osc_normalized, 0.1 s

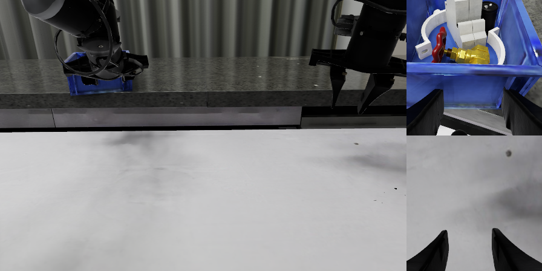R 452 -262 113, 33 0 -94, -31 -94 -11, 35. L 617 173 129, 84 24 -48, 30 -95 4, 50. Camera -11 -19 252, 92 -1 -38, -1 -100 -1

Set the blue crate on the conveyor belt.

[0.000, 0.000, 0.000, 0.000, 0.000, 0.000, 0.31, 0.063, 0.020, 0.002, 0.000, 0.000, 0.000, 0.00]
